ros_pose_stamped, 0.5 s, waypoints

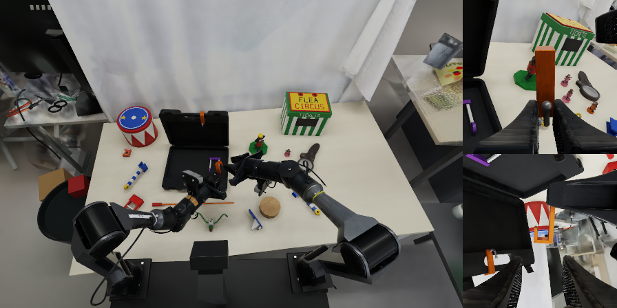R 298 -52 250, 47 73 -50, -76 62 17, 33. L 293 -6 177, 75 -62 -23, -52 -77 37, 13. Camera -112 -33 950, 54 -3 -84, -5 -100 0
right_pose: {position: {x: 0.2983, y: -0.0516, z: 0.2501}, orientation: {x: -0.333, y: 0.799, z: 0.281, w: 0.414}}
right_gripper: {position: 0.0328}
left_pose: {position: {x: 0.2930, y: -0.0060, z: 0.1767}, orientation: {x: 0.775, y: -0.119, z: 0.534, w: 0.318}}
left_gripper: {position: 0.0133}

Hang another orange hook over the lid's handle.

right_pose: {position: {x: 0.2926, y: -0.0875, z: 0.2440}, orientation: {x: -0.432, y: 0.766, z: 0.186, w: 0.438}}
right_gripper: {position: 0.0334}
left_pose: {position: {x: 0.3542, y: 0.0332, z: 0.1909}, orientation: {x: 0.783, y: -0.090, z: 0.573, w: 0.227}}
left_gripper: {position: 0.0000}
